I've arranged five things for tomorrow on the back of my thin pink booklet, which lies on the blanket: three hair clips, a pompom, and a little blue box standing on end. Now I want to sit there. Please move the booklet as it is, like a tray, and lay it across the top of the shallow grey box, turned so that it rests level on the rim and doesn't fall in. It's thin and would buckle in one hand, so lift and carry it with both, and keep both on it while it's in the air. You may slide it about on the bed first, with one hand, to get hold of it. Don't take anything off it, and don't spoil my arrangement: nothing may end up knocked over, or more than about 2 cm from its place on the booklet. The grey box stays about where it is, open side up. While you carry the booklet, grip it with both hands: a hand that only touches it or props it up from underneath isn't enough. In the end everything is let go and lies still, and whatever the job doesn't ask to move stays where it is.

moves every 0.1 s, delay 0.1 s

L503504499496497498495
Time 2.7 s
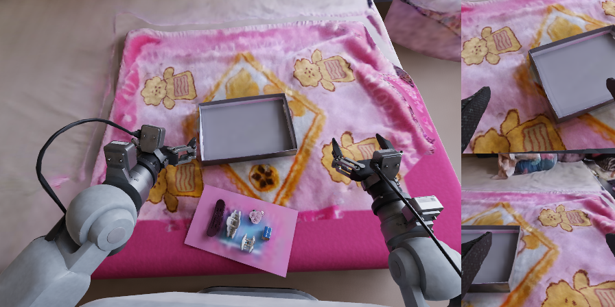C564 R562640331491526596600499509101e574618167 L458642336515561578598499481100e390609205

L505508497493495496495
L511510497491493493487e512518517
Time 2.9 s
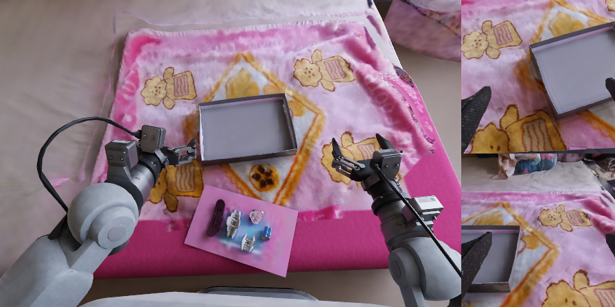C564 R562640331491526596600499509101e574618167 L459644335515563576599496484097e391611206

L512514496488491492489e505514529
L513514497487491493484
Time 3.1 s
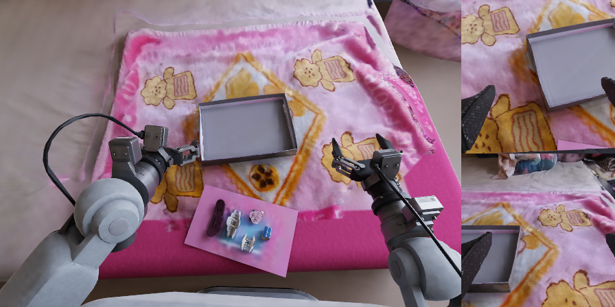C564 R562640331491526596600499509101e574618167 L461647334513570570599489492089e394615211

L512513498487491493489
L513514498487491492484e516518528
